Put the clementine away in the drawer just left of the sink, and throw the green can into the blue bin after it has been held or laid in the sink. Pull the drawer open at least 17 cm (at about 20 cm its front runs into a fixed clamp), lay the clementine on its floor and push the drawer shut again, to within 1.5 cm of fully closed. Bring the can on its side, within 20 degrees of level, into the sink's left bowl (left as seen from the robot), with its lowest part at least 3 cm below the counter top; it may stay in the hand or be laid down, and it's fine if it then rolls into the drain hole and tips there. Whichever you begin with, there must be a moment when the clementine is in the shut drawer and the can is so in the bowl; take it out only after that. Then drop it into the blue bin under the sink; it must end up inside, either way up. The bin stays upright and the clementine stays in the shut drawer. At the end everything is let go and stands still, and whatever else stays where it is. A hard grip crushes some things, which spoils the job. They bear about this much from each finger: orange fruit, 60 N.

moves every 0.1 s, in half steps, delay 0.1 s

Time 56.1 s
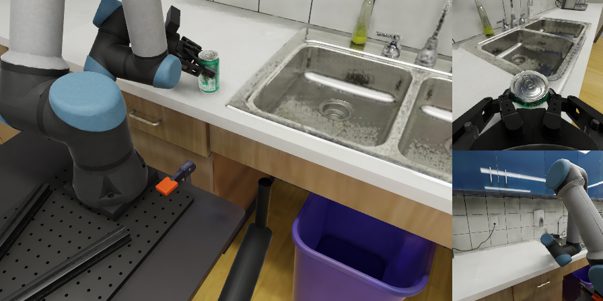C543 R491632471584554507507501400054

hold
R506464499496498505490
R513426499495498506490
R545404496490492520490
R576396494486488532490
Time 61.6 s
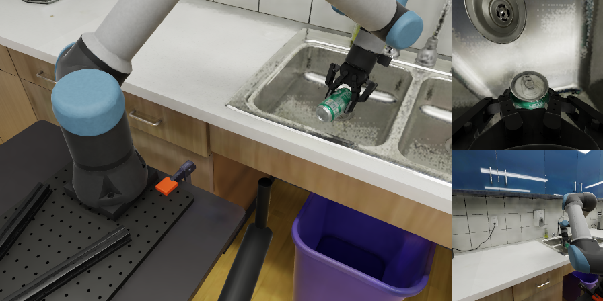C543 R577653457467591475566503425054

R544368309531498485490
R531350272533496479490
R515390330523498482490
R501370292527496477490
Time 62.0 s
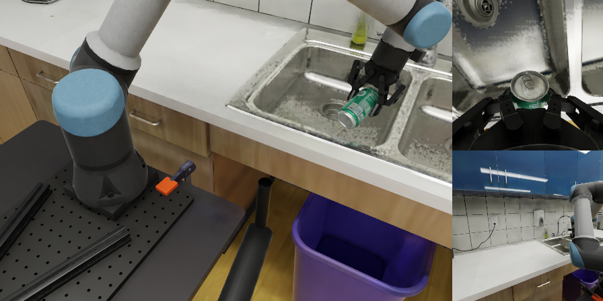C543 R583636432473596488567509426054

R482356261527494470490
R479382301522494474490
R460374284520492470490
R443378287515492466490
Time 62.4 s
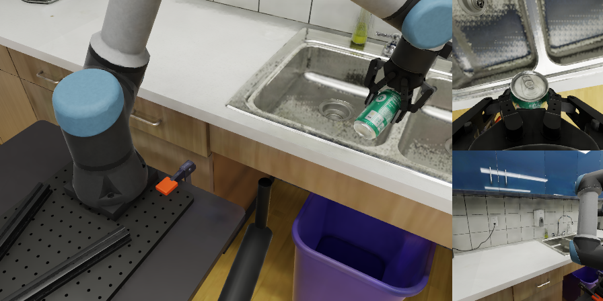C543 R582622406483599498569510429054

R428382291512492464490
R424396313508492466490
R434420357506494472490
R453448406503496480490
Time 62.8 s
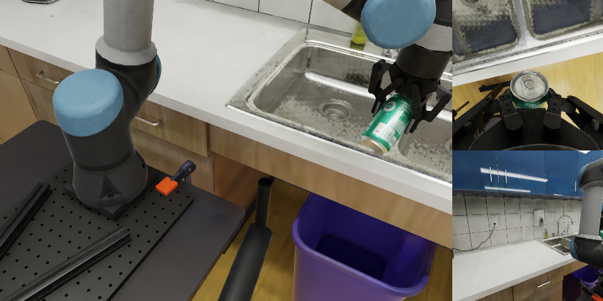C543 R574608382497600502573504431054

R470468446501498488490
R485482474500498493490
R492490487
R496494495
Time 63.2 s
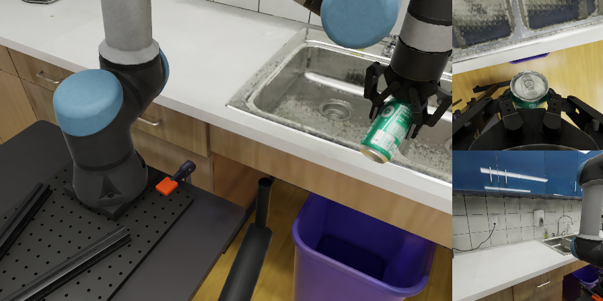C543 R571605376502600503573501432054

R498496499
hold
hold
hold
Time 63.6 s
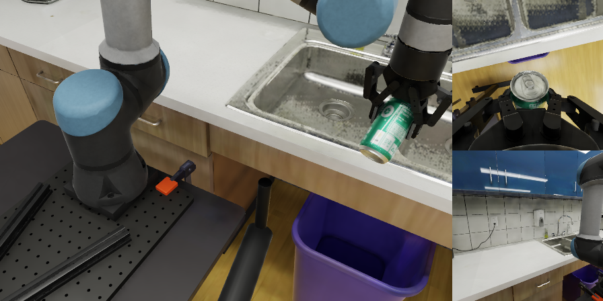C543 R571604376502600503574500432054

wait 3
R506512499502498501490
R515544496512494501490
R532594491523488502490
R548652485540480500490
R560708479557474497490
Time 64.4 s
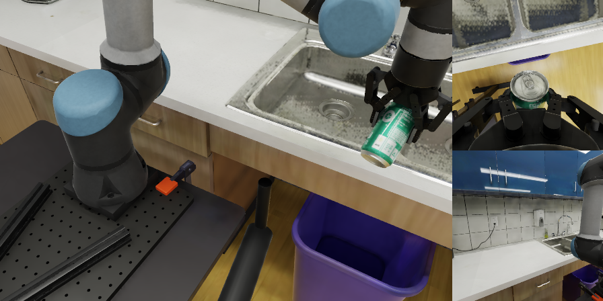C543 R573611375502600509576504435054

R562754476570470489490
R547710480557478490490
R539728477563478482490
R529742477568482471490
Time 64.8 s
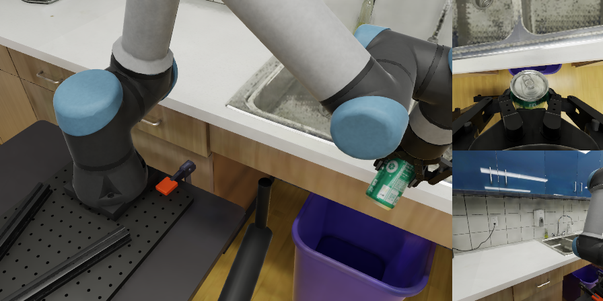C543 R580637373503594534583517446054

R519762477575484458490
R511710481560488465490
R502708484562494456490
R491696486557500450490
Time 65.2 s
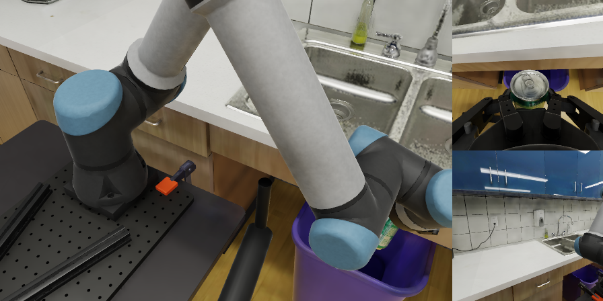C543 R583665370512580559589518457054

R482692487556506444490
R477676488550510442490
R474648491541512448490
R478608493530512460490
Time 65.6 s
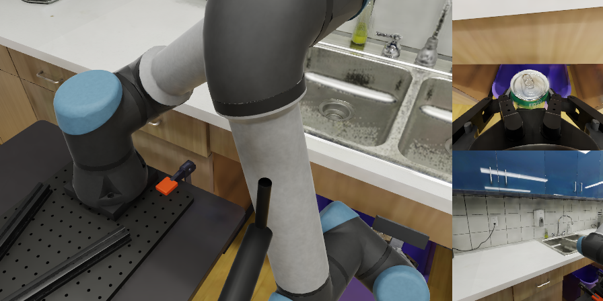C543 R581687369530560574591507458054

R482570497519510474490
R488542499511506485490
R493524500506504492490
R494514501
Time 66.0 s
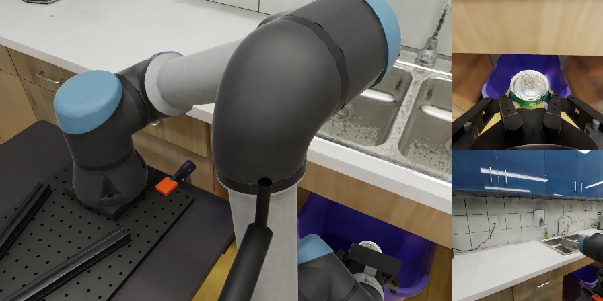C543 R580694368538551577590500455054

R497508500
R497506500
R499504502
hold
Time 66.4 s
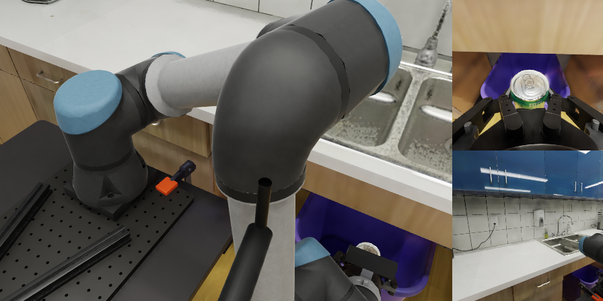C543 R579695368539550577589500455054

hold
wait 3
R508504506
R524520525
R549540555
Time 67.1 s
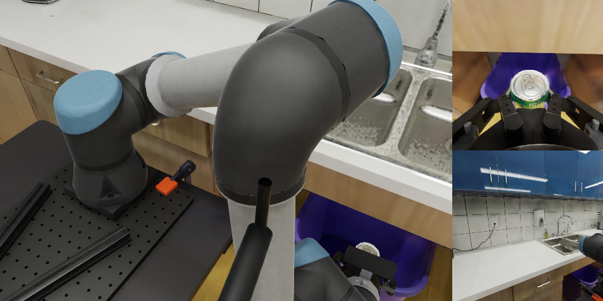C543 R580696368539550577589500455054

R571562592
R585578627
R587584655503500500490
R578584671504500498490
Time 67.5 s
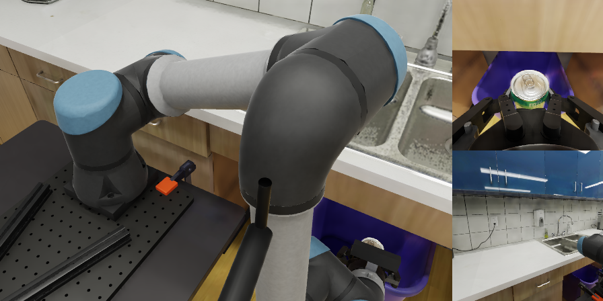C543 R588704379539550577589500455054

R561572667507498498490
R540556638507498498490
R523536597505498496490
R513520559
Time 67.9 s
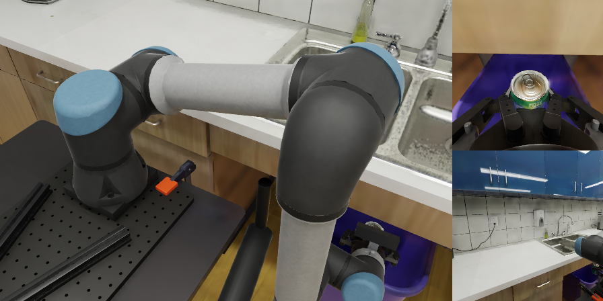C543 R595712397540548578589500455054

R506510532
R504504518
R503502510
R502500507
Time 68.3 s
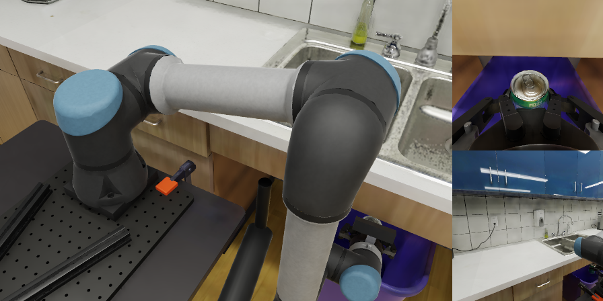C543 R596713401540547579589500455054

R502500504
hold
hold
hold
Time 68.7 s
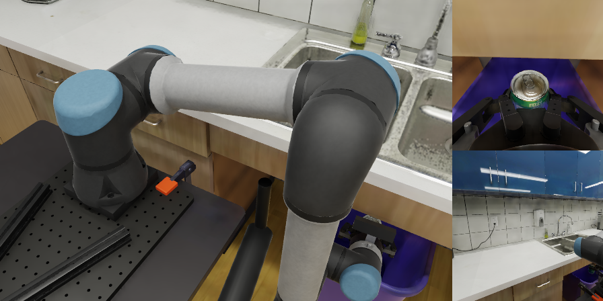C543 R596713402540547579589500455054

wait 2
R498500499499500502531
R498500499499500502531
R498500499499500502531
R498500499500500500531
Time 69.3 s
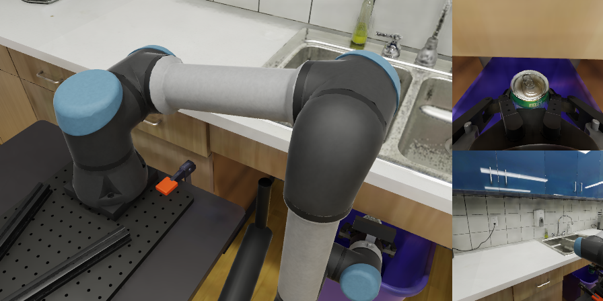C543 R596713402540547579589500455058

R501498498500500500527
R501498498500500500513
hold
hold
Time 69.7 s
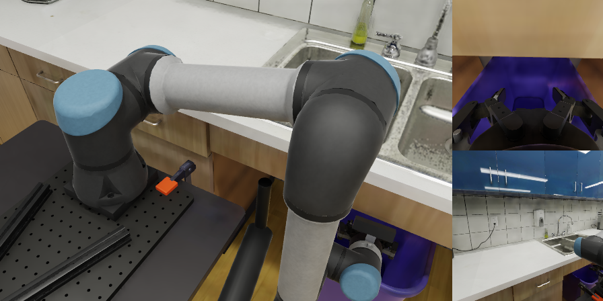C543 R596713402539547579589500455085

hold
hold
hold
hold
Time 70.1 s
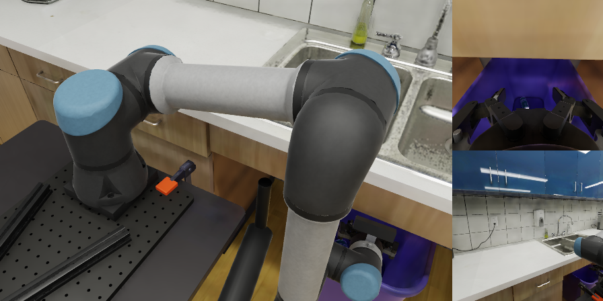C543 R596713401539547579589500455085

hold
R485482474485500507500
R467464446472500514500
R454446421457500521500
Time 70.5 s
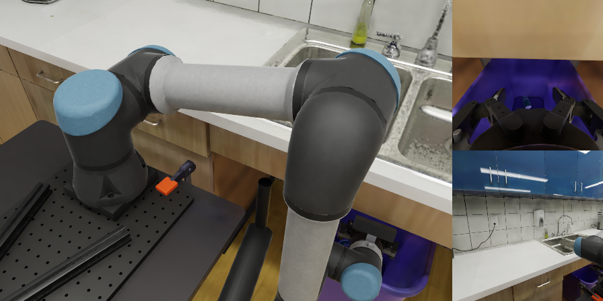C543 R595712400539550578589500455085

R442434403448500527500
R438428395444500529500
R433426392443500530500
R447442417456500522500
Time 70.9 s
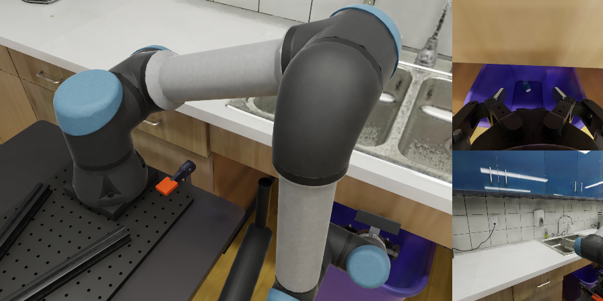C543 R589704389532569565590500455085

R463460443471500516500
R478478466484500508500
R487490483492500504500
R494496491
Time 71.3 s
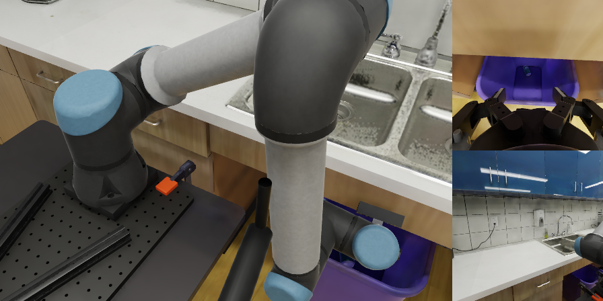C543 R584700382528578556590500456085

R498498496
hold
hold
hold
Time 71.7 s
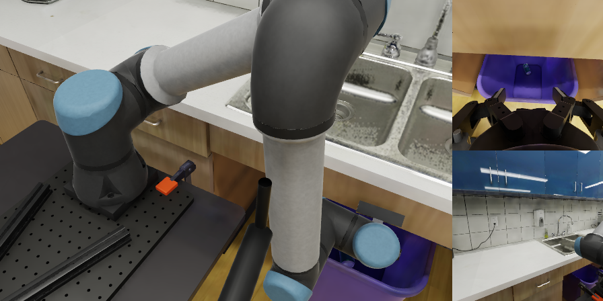C543 R584699381527579555590500456085

hold
hold
hold
hold
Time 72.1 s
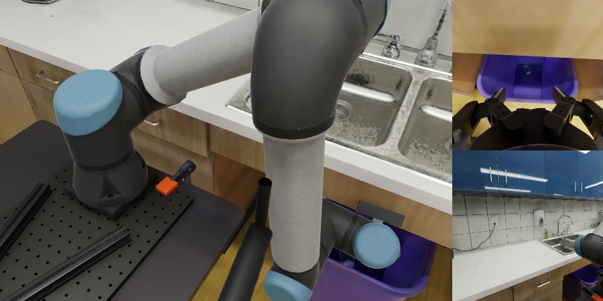C543 R584699381527579555590500456085

hold
hold
hold
hold
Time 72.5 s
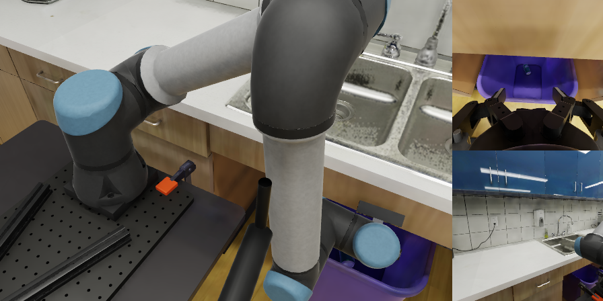C543 R584699382527579555590500456085

hold
hold
hold
hold
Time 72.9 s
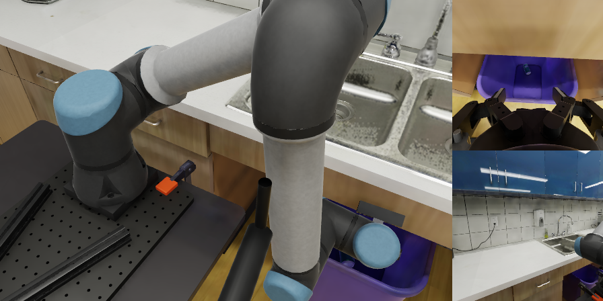C543 R584699381527579555590500455085

done
